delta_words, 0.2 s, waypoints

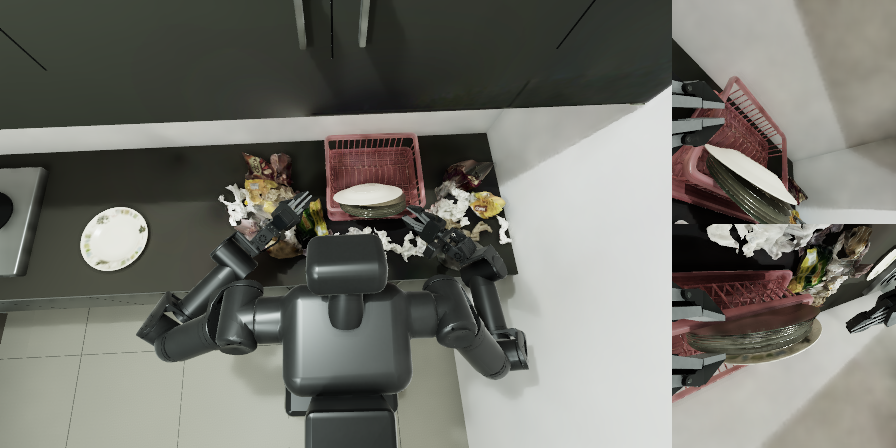R 245 1078 380, -73 20 66, 28 -79 55, 35. L -101 1011 412, 62 22 76, 68 35 -65, 11. Camera 1238, 0 95 30, 100 0 0

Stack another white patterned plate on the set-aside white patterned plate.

R right 0 tipaway 0 close 1 L right 49 down 6 near 15 tipaway 6 cw 6 tipleft 11 open 1
